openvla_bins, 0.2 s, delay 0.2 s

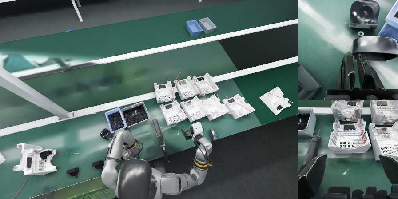R 239 169 874, -30 -41 86, 94 -29 19, 82. L -235 300 940, -67 -12 73, 54 -76 36, 6. Camera 1031, 2 -42 -91

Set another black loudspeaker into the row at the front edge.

128 128 128 128 128 128 255 136 126 115 129 129 128 0
